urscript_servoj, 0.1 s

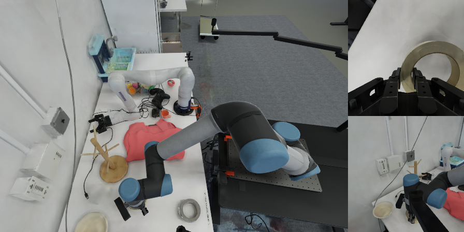R joints -171 -42 80 -128 -90 -28, 694 247 77, 0 0 -100, 60 -80 0, 20. Camera 538 414 1010, -2 -61 -80, -100 3 0
servoj([-2.9844, -0.7368, 1.3978, -2.2285, -1.5690, -0.4803])
rq_move(196)

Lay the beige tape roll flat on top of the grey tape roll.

servoj([-2.9842, -0.7437, 1.4027, -2.2302, -1.5666, -0.4804])
rq_move(255)
